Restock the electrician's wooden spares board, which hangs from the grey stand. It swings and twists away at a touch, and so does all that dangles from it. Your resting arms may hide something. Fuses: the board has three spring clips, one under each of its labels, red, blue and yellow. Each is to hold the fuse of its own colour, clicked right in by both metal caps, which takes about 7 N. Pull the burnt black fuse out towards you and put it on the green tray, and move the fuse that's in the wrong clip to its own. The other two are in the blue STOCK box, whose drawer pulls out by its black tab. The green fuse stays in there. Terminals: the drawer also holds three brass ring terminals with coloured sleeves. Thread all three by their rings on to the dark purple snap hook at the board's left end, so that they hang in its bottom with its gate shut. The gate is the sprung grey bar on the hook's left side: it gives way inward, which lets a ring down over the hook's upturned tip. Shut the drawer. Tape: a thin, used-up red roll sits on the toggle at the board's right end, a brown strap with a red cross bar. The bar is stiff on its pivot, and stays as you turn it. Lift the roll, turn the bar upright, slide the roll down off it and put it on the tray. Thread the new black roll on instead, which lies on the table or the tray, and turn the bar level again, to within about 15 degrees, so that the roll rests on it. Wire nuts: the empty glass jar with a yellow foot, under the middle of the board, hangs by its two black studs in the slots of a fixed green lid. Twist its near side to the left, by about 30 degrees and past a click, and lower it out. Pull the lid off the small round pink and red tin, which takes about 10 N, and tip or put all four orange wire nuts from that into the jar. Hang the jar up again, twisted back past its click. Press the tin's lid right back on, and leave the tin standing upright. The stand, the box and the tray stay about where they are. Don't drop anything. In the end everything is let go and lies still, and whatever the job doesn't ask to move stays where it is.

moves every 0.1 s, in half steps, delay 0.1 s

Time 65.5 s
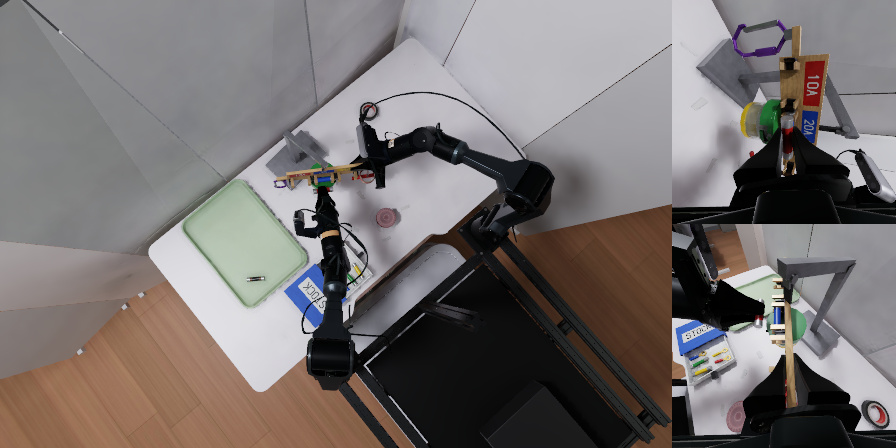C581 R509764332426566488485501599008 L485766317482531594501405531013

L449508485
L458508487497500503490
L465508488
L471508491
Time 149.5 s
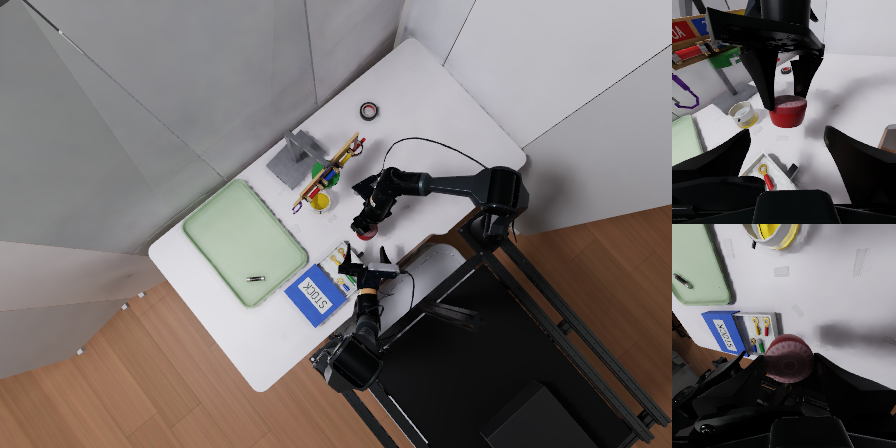C581 R521790293482591463575537554062 L520789280499537593598516494094

L504496501
L503496503
L502496501
hold
hold
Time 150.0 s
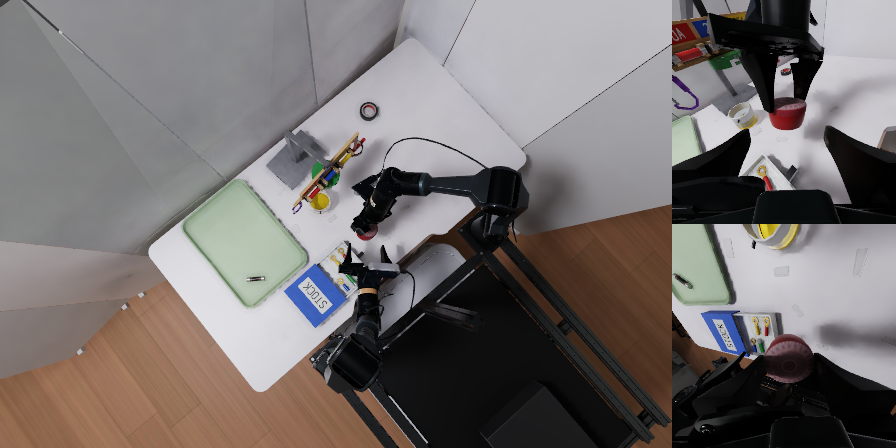C581 R521790293482591463575537554062 L521789280499537593599516494094

hold
hold
L502508525504502501486
L502514544504502501486
L502516552507502501493
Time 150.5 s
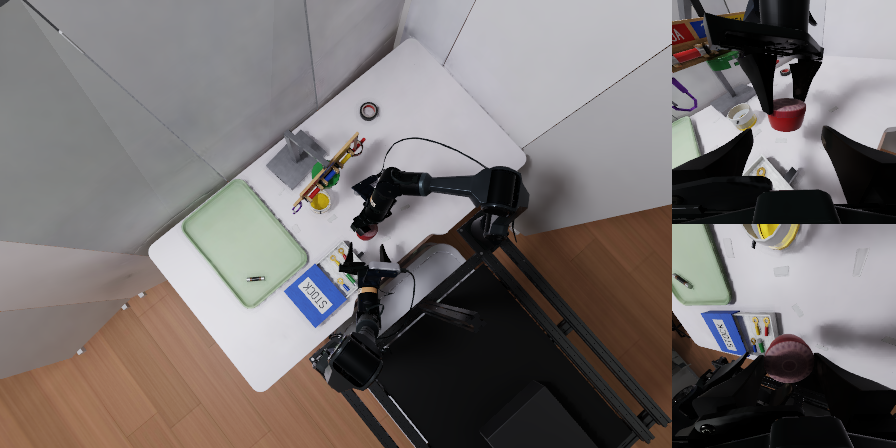C581 R521790293482591463575537554062 L521790283500536593598516494081

L503514545506502500500
L501510530
L500510524
L500512521
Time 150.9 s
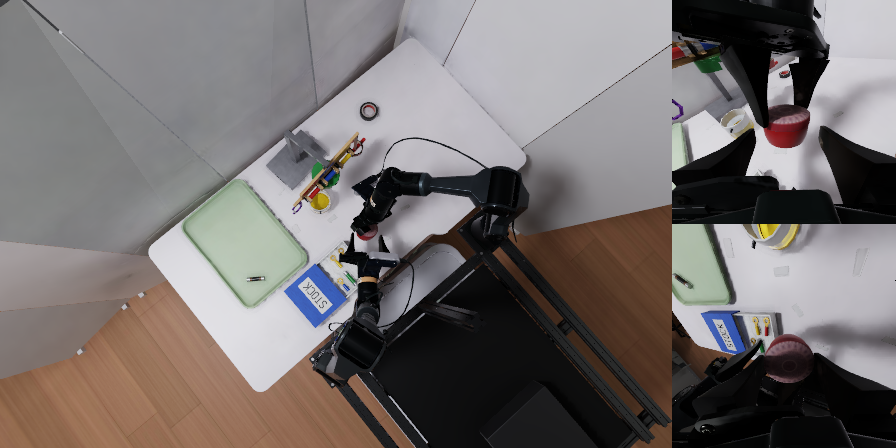C581 R521790293482591463575537554062 L521792289501535594598517493081

L500512521
L500510518
L500510518500500500500
L500510516
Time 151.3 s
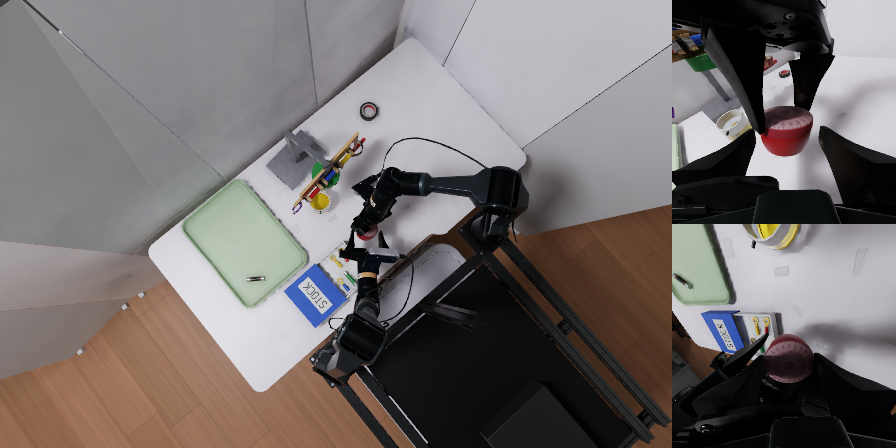C581 R521790293482591463575537554062 L521794292501535594598517493081

L499504510
L499502502
hold
hold
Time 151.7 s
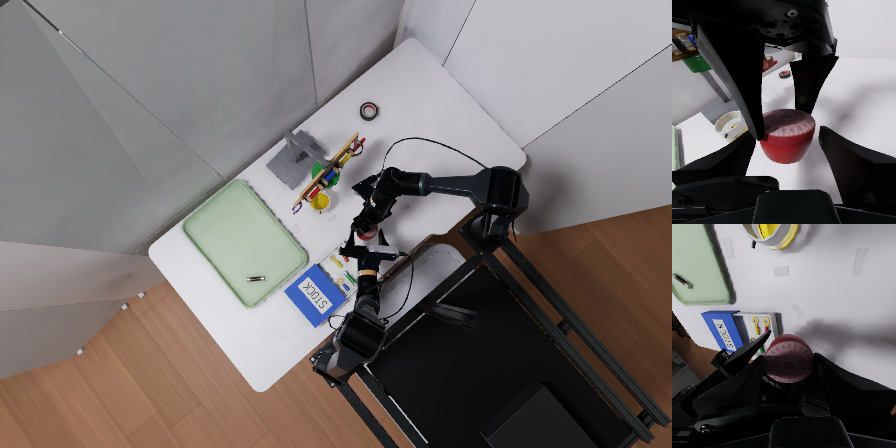C581 R521790293482591463575537554062 L521794293501535594598516493081

hold
hold
L498500499502500501460
L498500499502500501460
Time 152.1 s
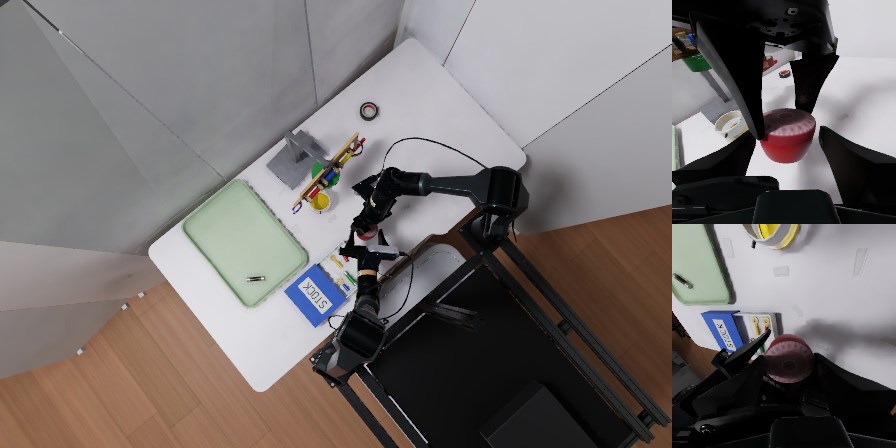C581 R521790293482591463575537554062 L521794293501535594598516493066

L500500500502500501460
L501500498502500501460
L501500498500500500460
L498500499500500500460
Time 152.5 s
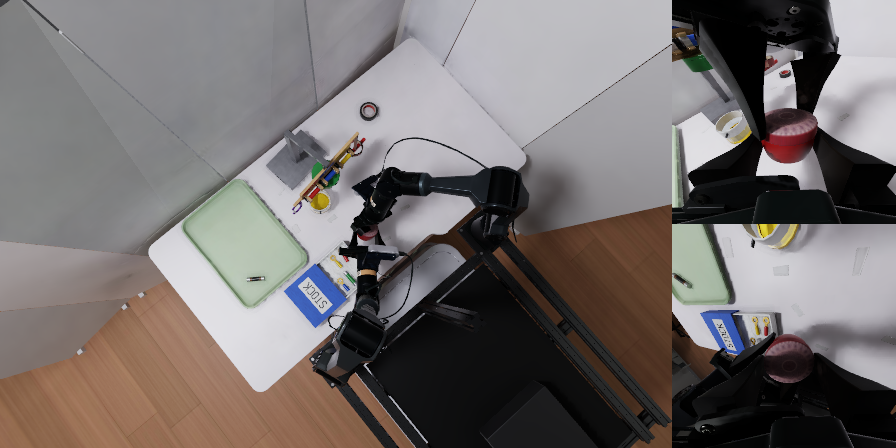C581 R522790293482591463575537554062 L521794293500535594598517493061

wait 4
R500488506 L500510494
R501476511502500501490 L499518489
R502470515 L496522489
R503464518 L493526486
R503460518 L493532483
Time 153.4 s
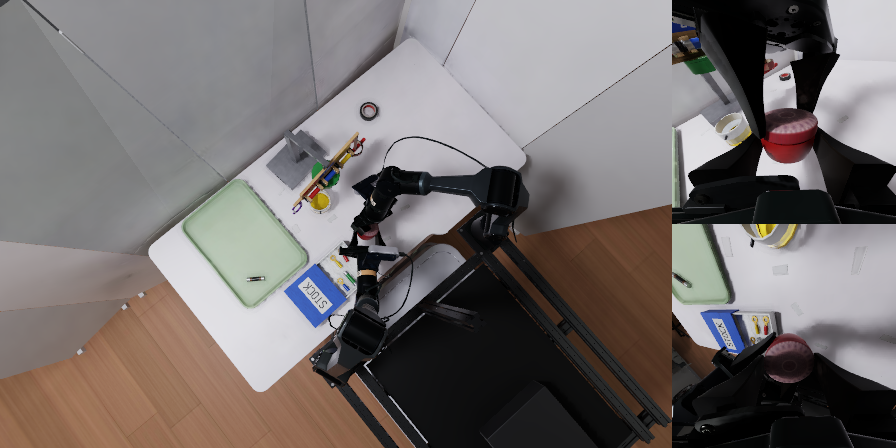C581 R522789293483591462576537554062 L522793293501531595598516493061

R503458518 L492538482493500502490
R517462526505500504490 L490540481490500502490
R532472533504498501490 L492528488493500502490
R550484549 L498508496
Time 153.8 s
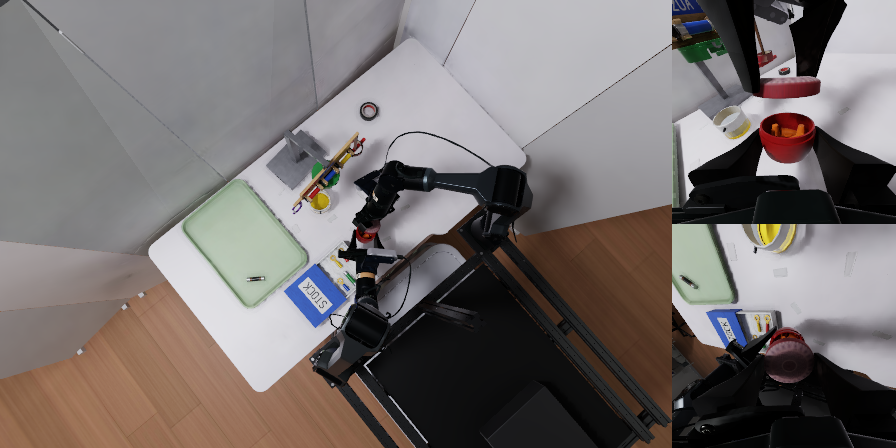C581 R524784296481591462576538553062 L521798291501535594598517492061

R563496558500496500490 L497506497
R554500547 L497504497
R553502549503496500490 L486500509502490491490
R555502553 L475494523506480484490
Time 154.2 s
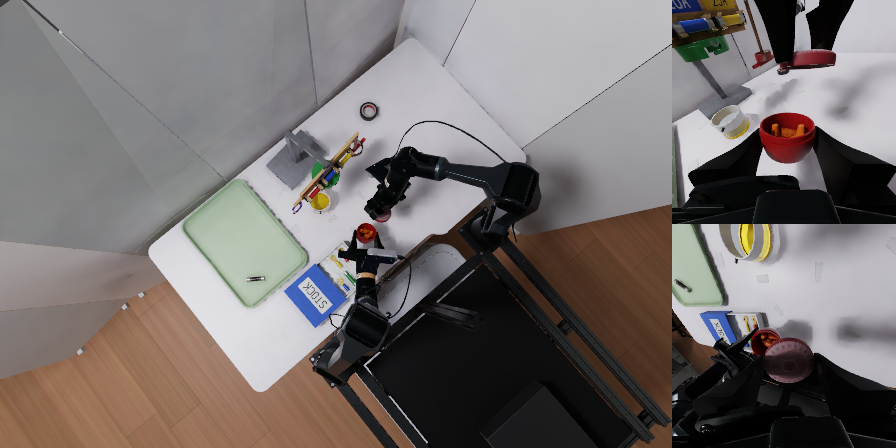C581 R532784304482591462576537553062 L521798291502535594598517492061

R556502554506496500490 L472490532507476480490
R561502558506496500490 L468492536508472475490
R565502559503494500490 L468496533507472474490
R557502553 L471502527503474476490
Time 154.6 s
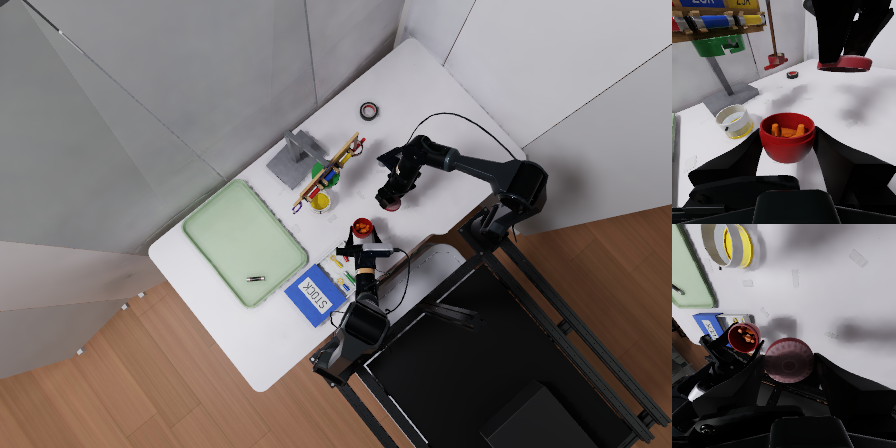C581 R541785315482591462576537553062 L517796296494531595600505505061

R533500532503496500490 L469500529505472473490
R509498514 L467498535507470471490
R502496504 L463496539508466467490
R502496501 L462498541509466465490
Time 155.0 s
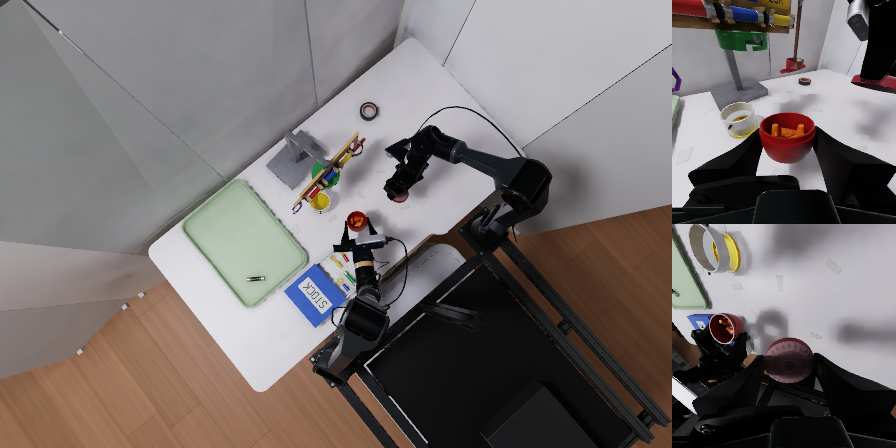C581 R544785319482591462576537553062 L513795302484529594597489520061

R502496501 L462500541509466465490
R502496501 L462502541509466465490
R502494501 L460504542509466465490
R502496501 L459506544509466465490
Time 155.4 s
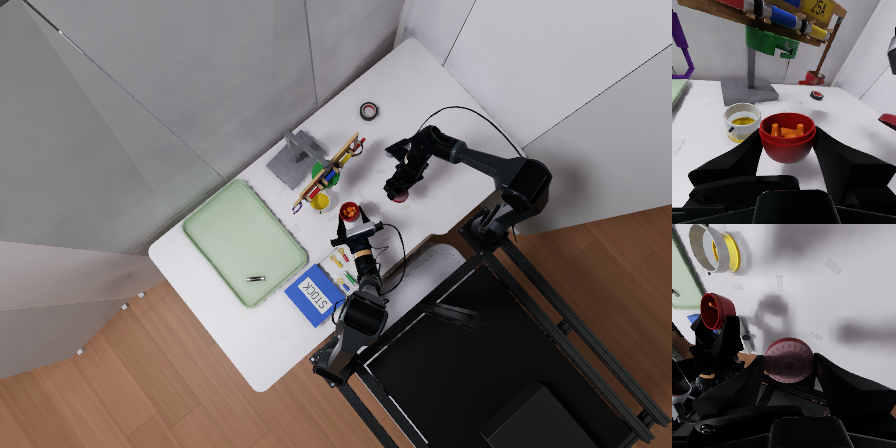C581 R544785319482591462576537553062 L508794308474528592590472534061

R502496501 L459508544508466467490
R502496501 L464510541508468470490
R502496501 L472510532504476477490
R502496501 L476512524503480481490
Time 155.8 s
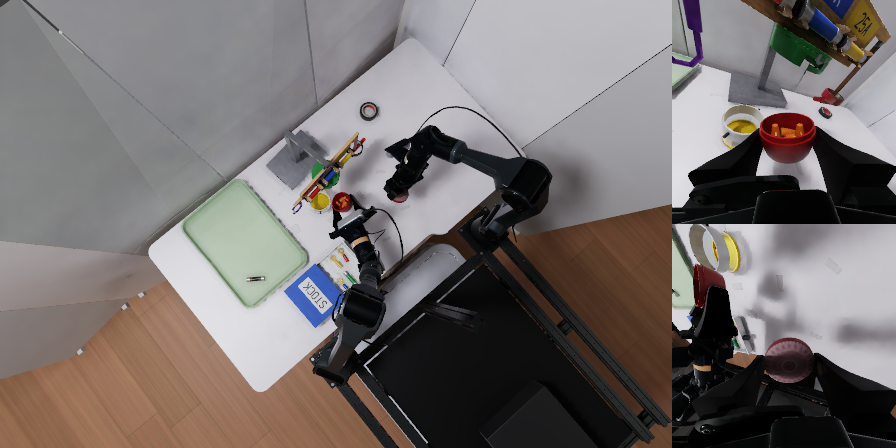C581 R544786319482591462576537553062 L502794316462529588575454548061

R500494500 L479512521503484484490
R500494500 L483510520503484484490
R499496502 L483508517502486486490
R499496502 L484508515503488487490
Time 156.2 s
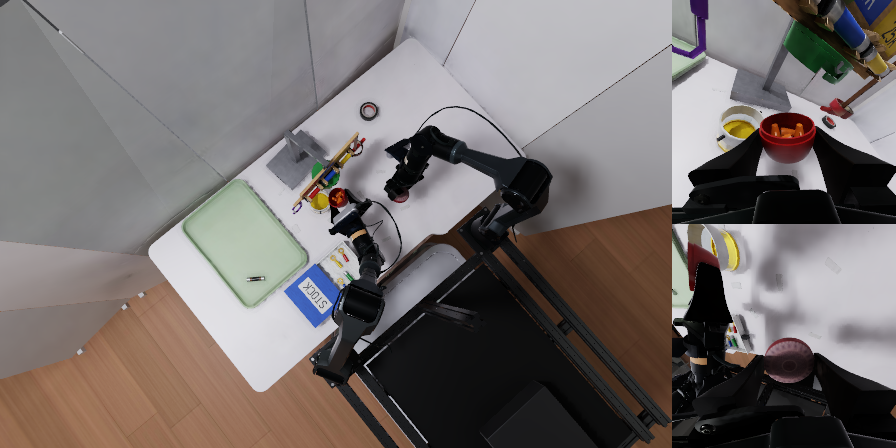C581 R545785318483591462576537554062 L499795319457530585567448552061

R499496502 L487508512502490489490
R499496502 L493504508501494496490
R499496502 L500498503500498500490
R499496502
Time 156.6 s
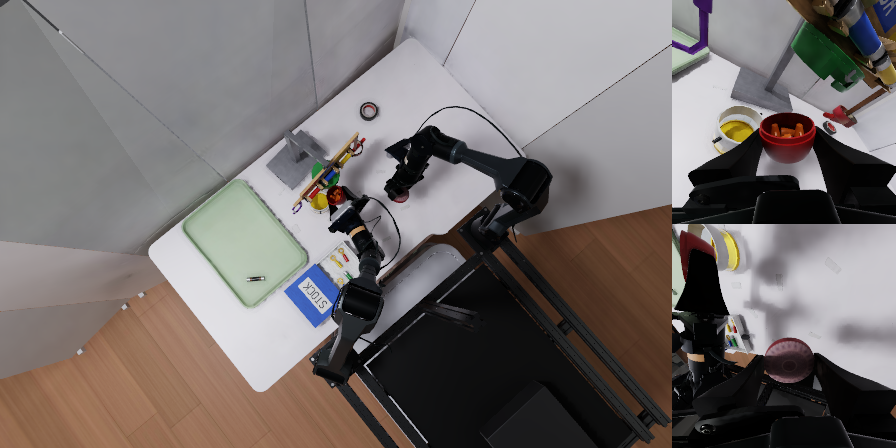C581 R545785318483591462576537554062 L498795320456531584564445554061

hold
hold
hold
hold
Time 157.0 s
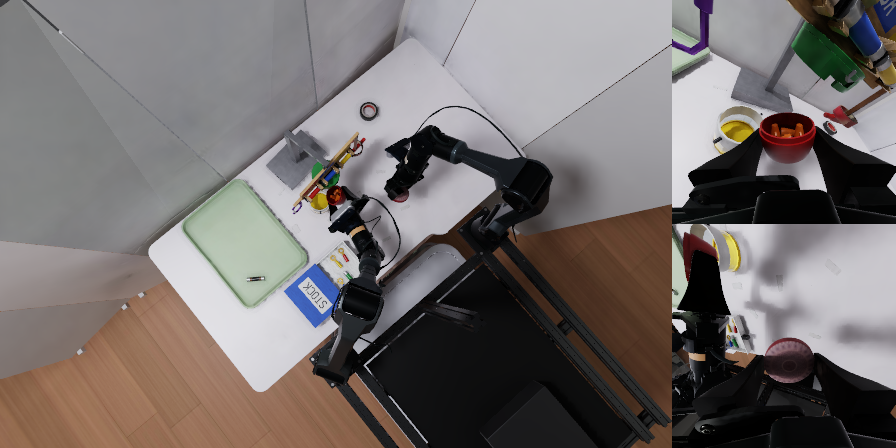C581 R544785319482591463575537554062 L498795320456531584564445554061

hold
hold
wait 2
L495504506508496485490
L487508512514492472490
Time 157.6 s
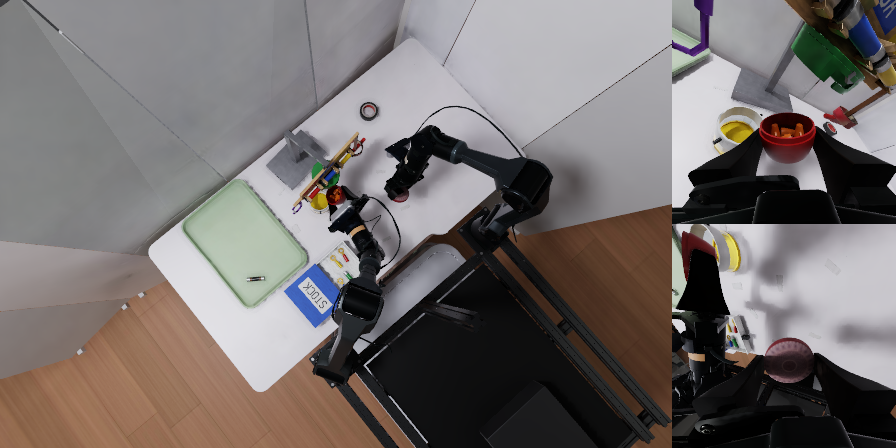C581 R544785319482591463576537554062 L498795320455530584563444554061

L484506515520488462490
L483506514520488459490
L487504512520488459490
L488504511520490459490
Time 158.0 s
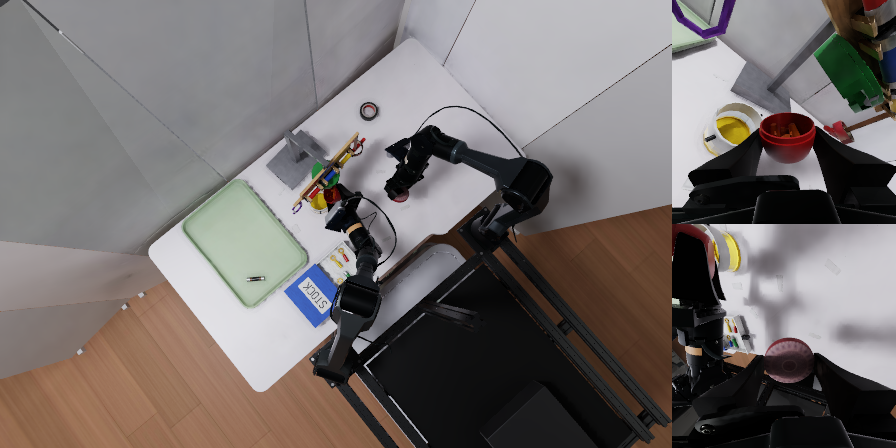C581 R544785319482591463576537554062 L495795322455530584544426551061

L491504511521490457490
L491504508521488457490
L493504505521488457490
L496504505520488459490
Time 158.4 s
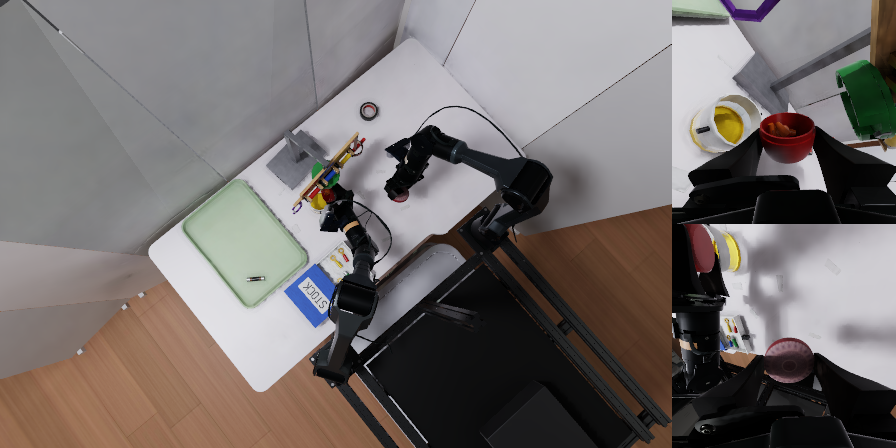C581 R544785319482591463576537554062 L493795323455531584521412543061

L494500500520490459490
L493496496520490459490
L491496495521488460490
L491498492521488460490
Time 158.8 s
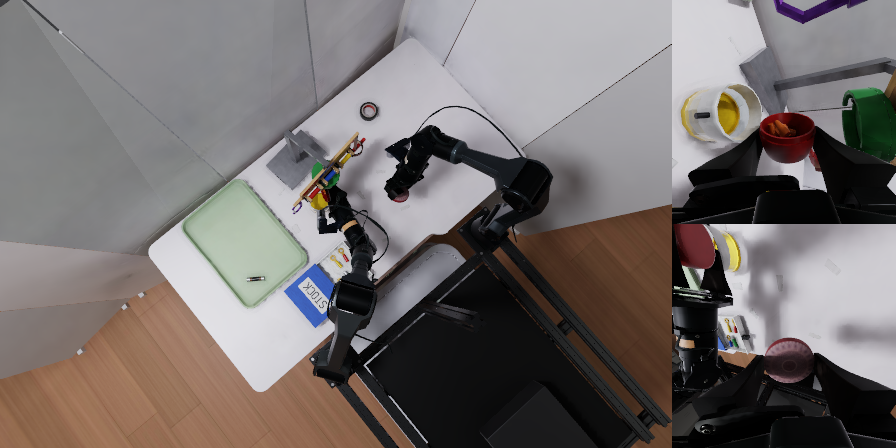C581 R544785319482591463576537554062 L491795324455531584500406534061

L491500492520488459490
L488498492520488459490
L488496492521488460490
L488498492521488460490
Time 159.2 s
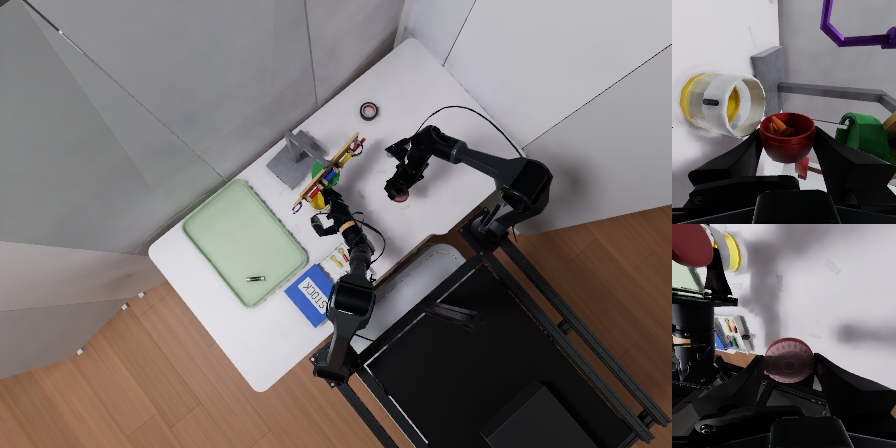C581 R544785319482591463576537554062 L489795323455531584473406520061

L489500491520490459490
L489498491521488460490
L489498491521488460490
L491498489521488460490
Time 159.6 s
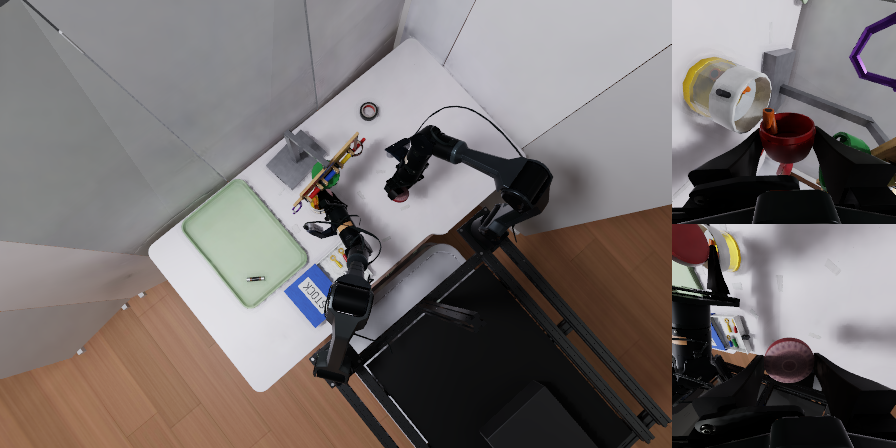C581 R544785319482591463576537554062 L488796322455531584451413506061

L486492488523488462490
L484488488524488463490
L484488488524488463490
L486490488523488462490
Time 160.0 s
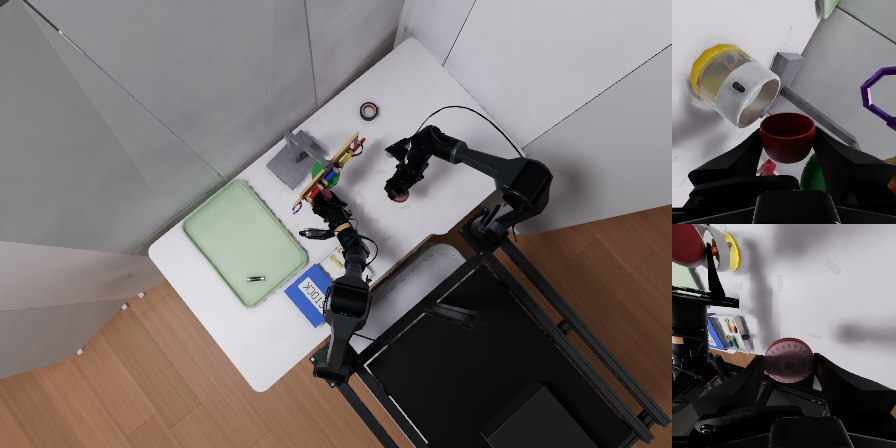C581 R544785319482591463576537554062 L486795321455530584434426491061

L495498490515492473490
L502504494506496487490
L504502495
L504502495
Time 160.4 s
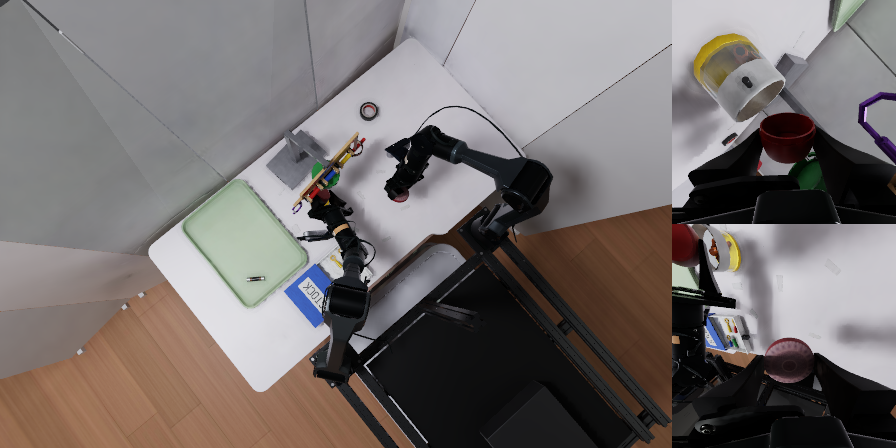C581 R544785319482591463576537554062 L485795321455530584426434484061

L501502496
L501502496
L501502496
L501502496
L501502496
L501502496
L501502496
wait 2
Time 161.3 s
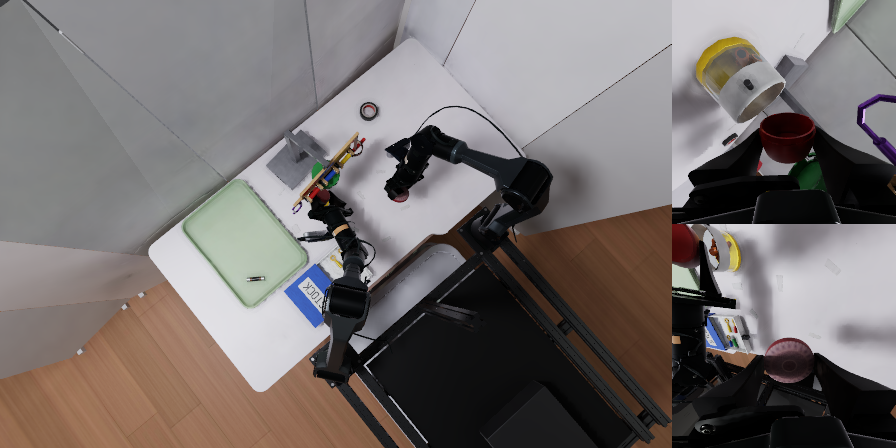C581 R544785319482591463576537554062 L485795320455530584426434484061

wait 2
L505494497492506515490
L511488494486510531490
L515484492480512541490
L515484492479514545490
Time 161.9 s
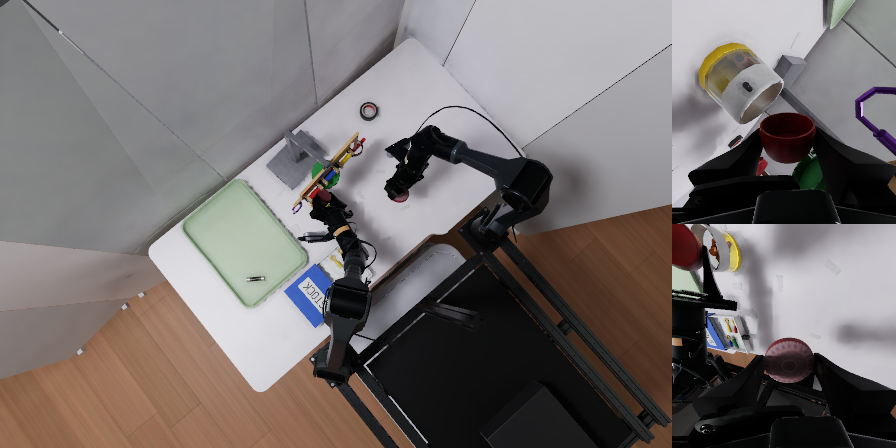C581 R544785319482591463576537554062 L487794319455530584434425492061

L512486492477514544490
L511488494476514546490
L514488493476514546490
L514490493476514546490
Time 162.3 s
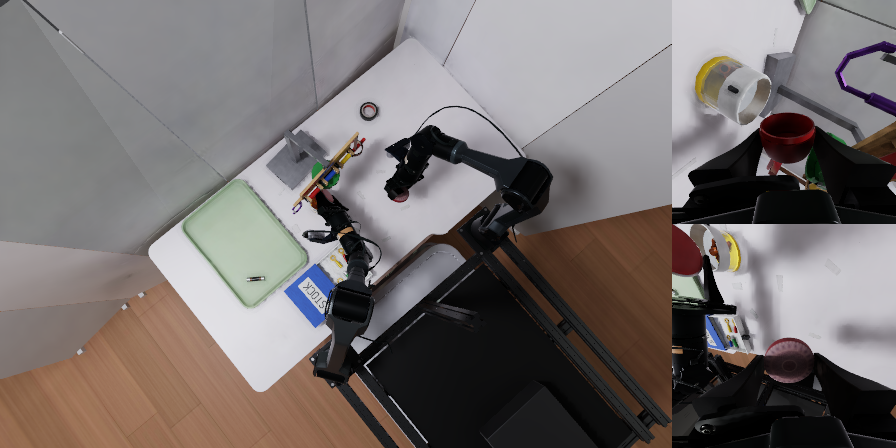C581 R544785319482591463576537554062 L489792318455530584454411507061

L515492492477516544490
L514492491477516544490
L518490492479518545490
L524488494479522545490
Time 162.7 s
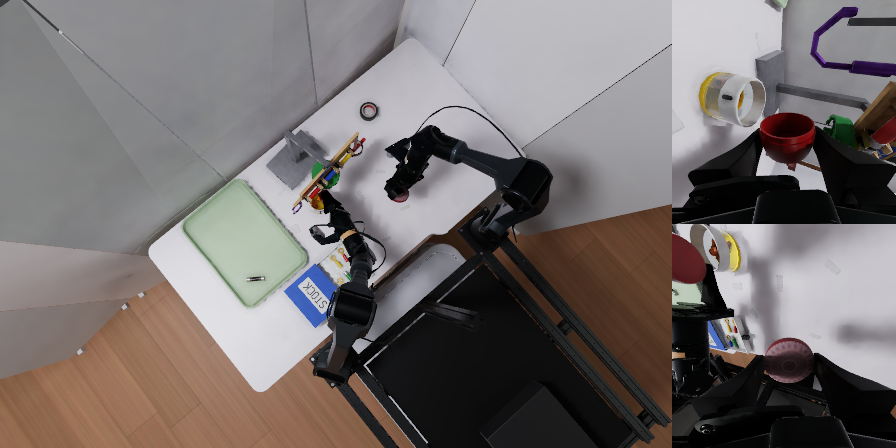C581 R544785319482591463576537554062 L491792317456530584475405520061

L525490493480522544490
L525492490482524545490
L529494488482526545490
L530496487482528545490
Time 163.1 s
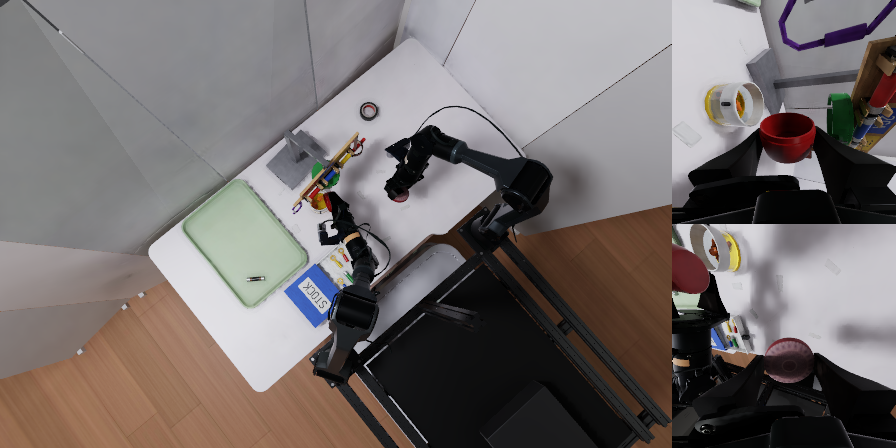C581 R544785319482591463576537554062 L495791314459530586504406534061

L530494487483528544490
L530494487485528545490
L532496485485528545490
L532496485485526545490
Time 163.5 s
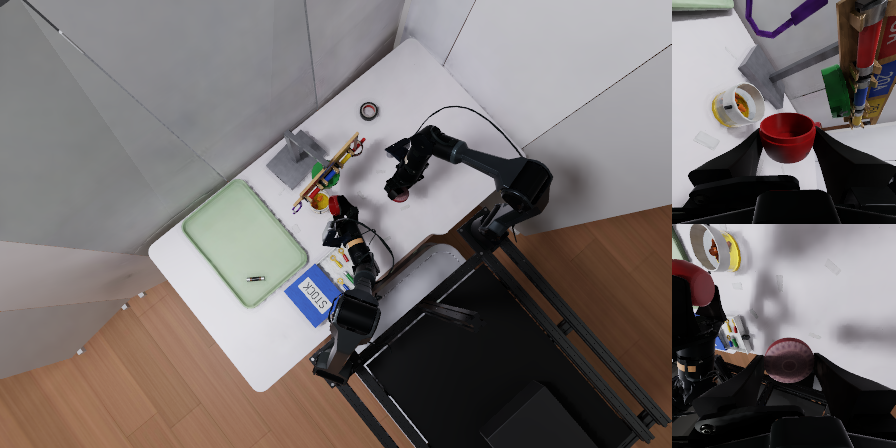C581 R544785319482591463576537554062 L499791312465530589528413540061

L530496484487526545490
L530496484487528545490
L530496484487528545490
L530496484489528543490
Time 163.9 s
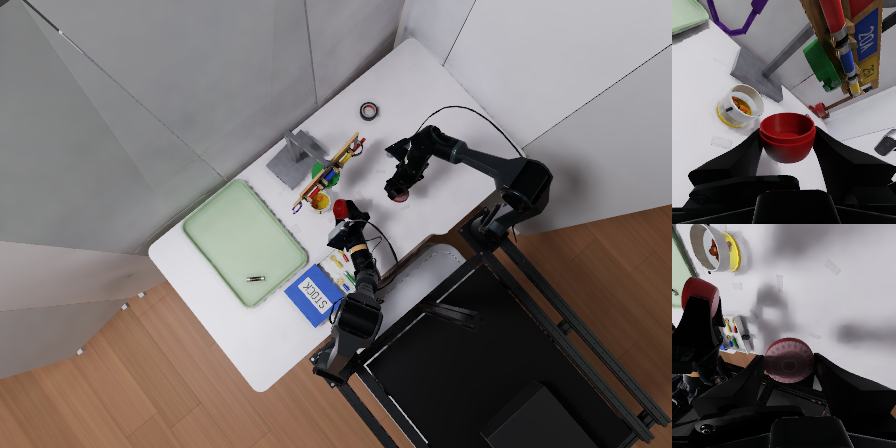C581 R544785319482591463576537554062 L504792308472530591556428541061

L530496484490528545490
L530496481490528545490
L530496481490528545490
L530496481490528545490
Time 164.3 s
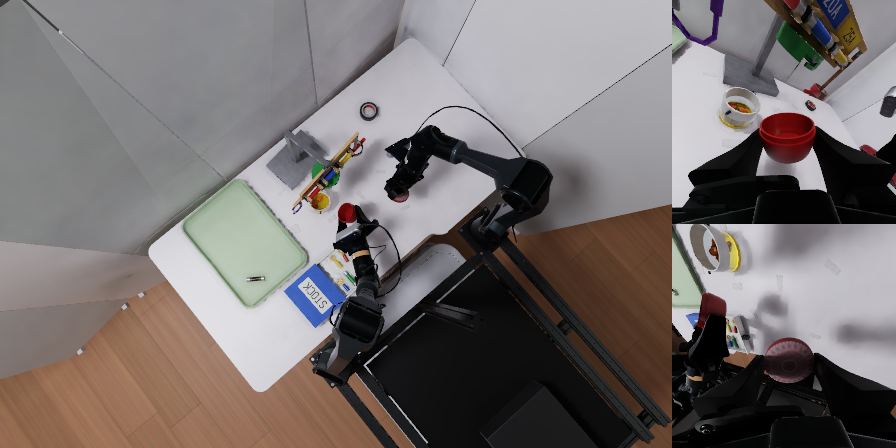C581 R544785319482591463576537554062 L508792305478531592575444537061

L530498481493528544490
L530498478493530544490
L530498478494530543490
L530498478494530543490
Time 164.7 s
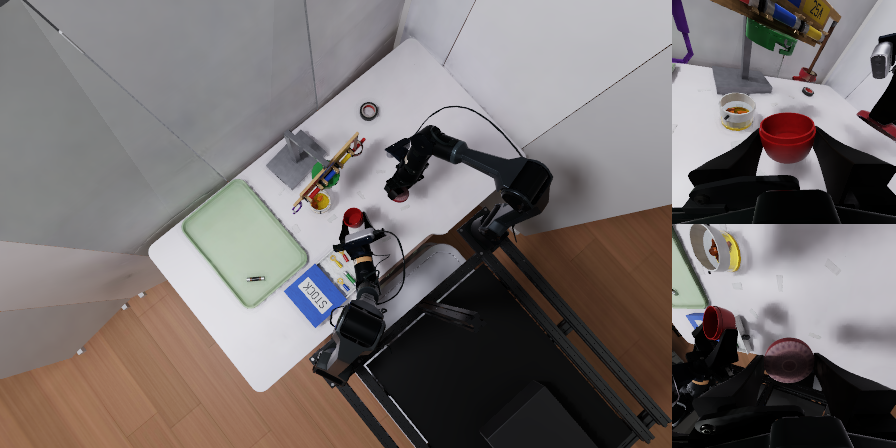C581 R544785319482591463576537554062 L513793301486532594592469524061

L530498478496528544490
L528498477496528544490
R479498479499502502490 L524496479497526540490
R456496459499504504490 L523498480498524536490
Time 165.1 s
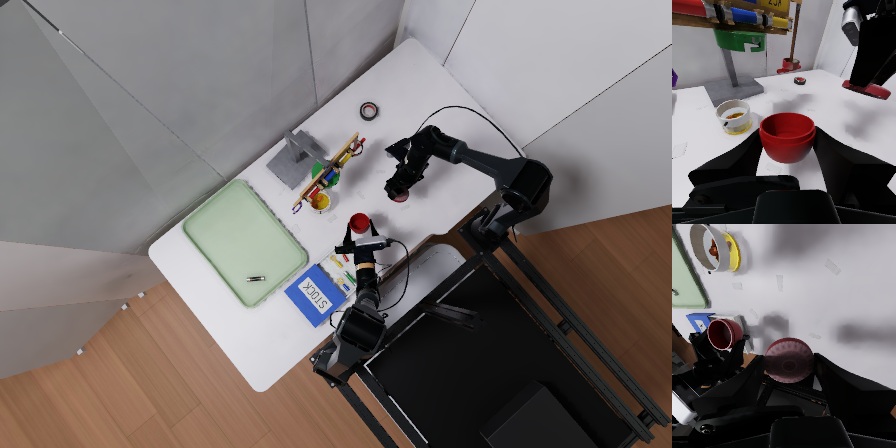C581 R544785318483591463575537555062 L517793297493533594599493510061

R441494446499504504490 L520498483499522531490
R435494441499506504490 L520498483501522530490
R432496438499506504490 L521498482499522531490
R441500443497506503490 L520496483499520528490
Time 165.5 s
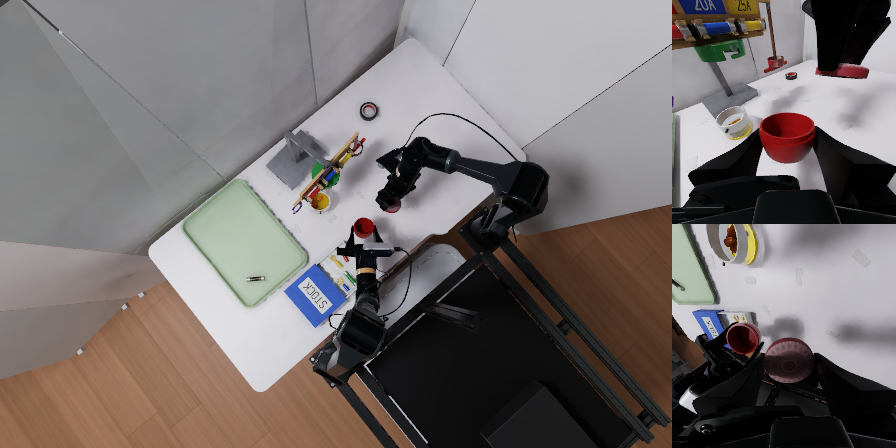C581 R536783308482591463575537555062 L520794294498534594599510498061

R444506446497506503490 L512498492498512517490
R449510452497506500490 L504502498499506507490
R453512456497506500490 L499506502497502500490
R465510470 L499506502
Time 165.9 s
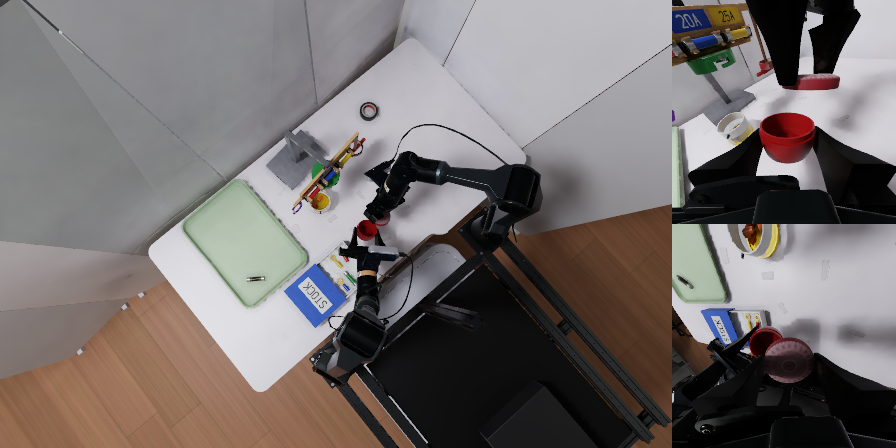C581 R528783299482591463575537554062 L521793293501533594598517493061

R469514478 L499506502
R472516481 L499506502
R473518482 L497506500
R476516485 L497506500
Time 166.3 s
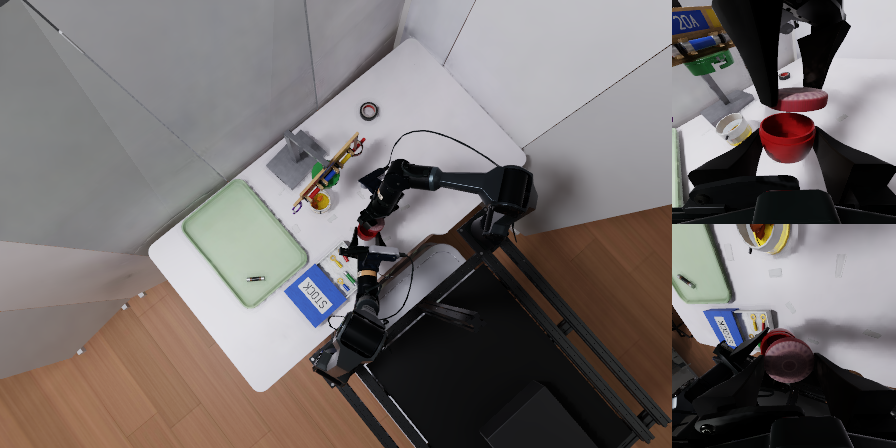C581 R525784296482591463575537554062 L522793293501533594598517493061

R476514487 L497506500
R476512487 L497506500
R481510491 L497506500
R493510496 L499506502
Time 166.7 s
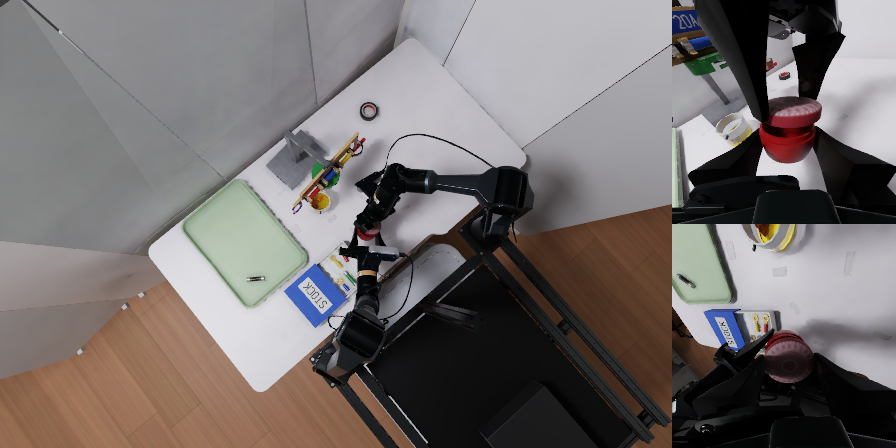C581 R523786294482591463576537554062 L521793293501534594598517493061

R500508503500500500490 L500504500
R502508501
R502508501
R502508501
R502508501
R502508501
R500508500
R500508500
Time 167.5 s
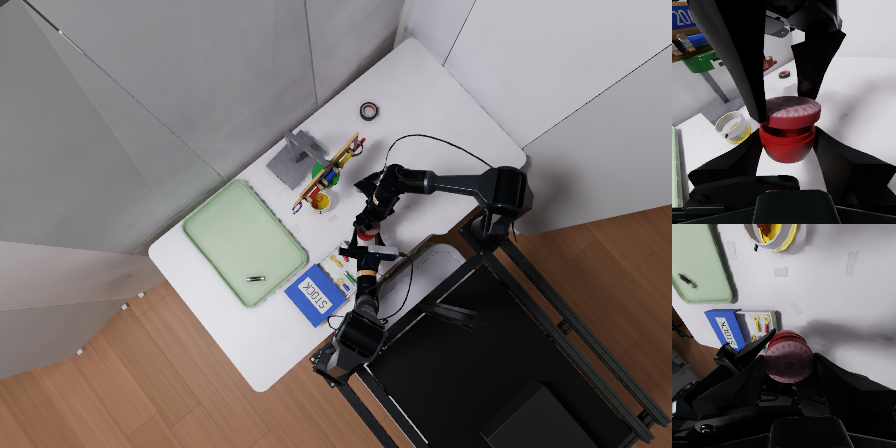C581 R523786294482591463575537554062 L521794293501535594598517492061

R500508500
R499508502
R499506502
R499506502
R500506500
R500506500
R498520496
R498532490497502497490
R499528492
R499520492
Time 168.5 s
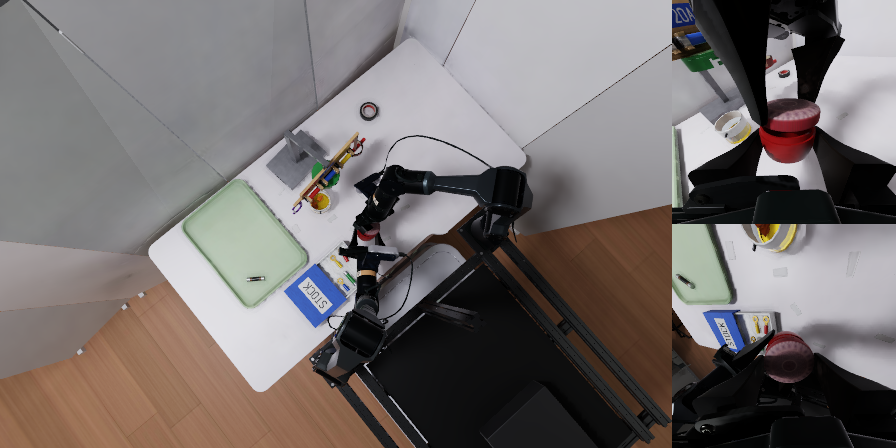C581 R523787294481591463575537554062 L521795292501535594598517492061

R501520493 L500494503
R501522493 L500494503
R501522490 L500494503
R501524490 L500494503
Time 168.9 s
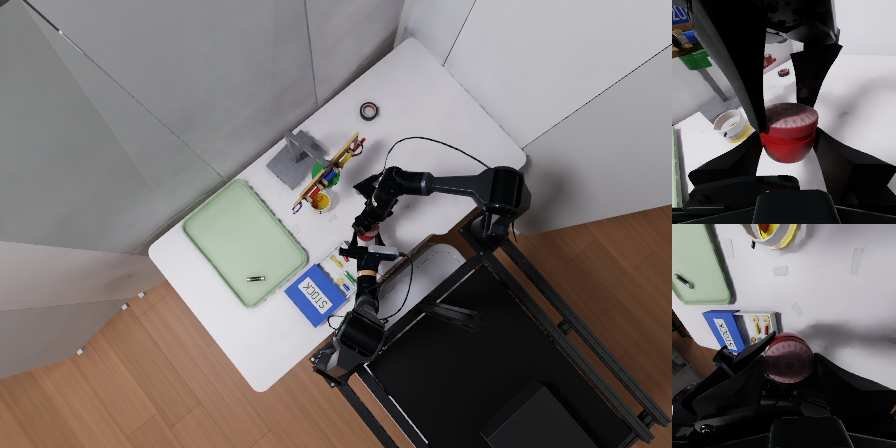C581 R522789293481591463575538554062 L521795292501536593598517492061

R501526490 L500484506503498500490
R499530489 L501476511
R498534487 L504470514
R499536486 L504460517508498499490
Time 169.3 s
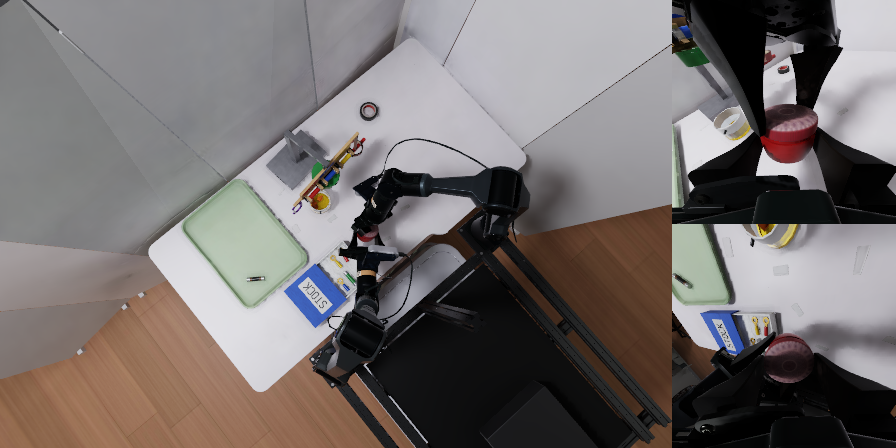C581 R522791292481591463575538554062 L521796292501540592598518492061

R499538486 L508452521513498498490
R500540484 L509444524514498496490
R503536487 L510446525517500496490
R505534488 L512444526520500496490
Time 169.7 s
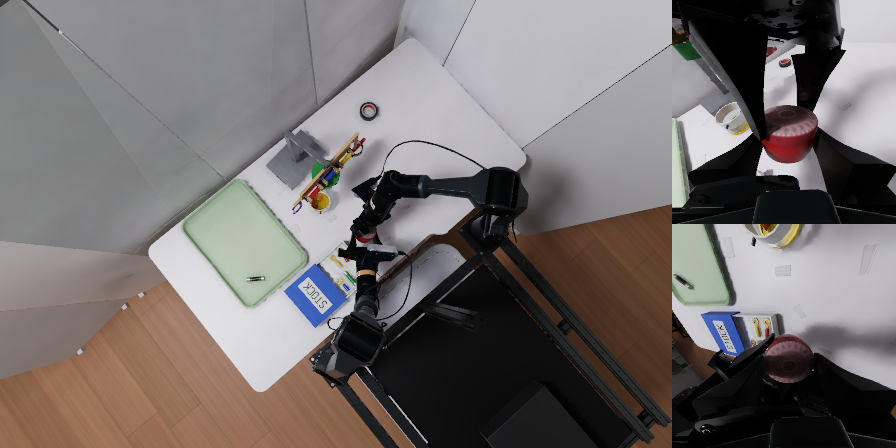C581 R521792291480590463575539553062 L520797291499544590598518492061

R507518498 L511452523520502496490
R507506504501500496490 L510462519520502496490
R506500508 L510466516520502496490
R505494510501502496490 L509470514520502496490
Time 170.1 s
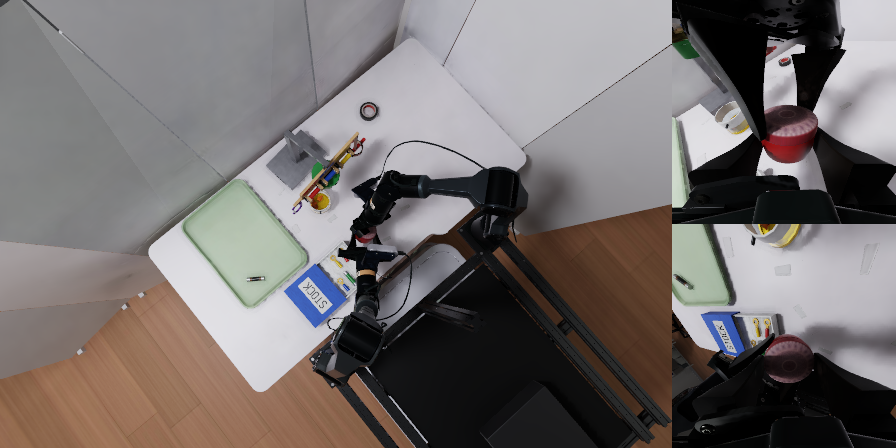C581 R521792292480591463575539553062 L520797291499542591598518493061

R506490511 L508476509515504498490
R508488509 L508482507514504499490
R506486508 L505490504511504499490
R505486510 L502496501508502499490
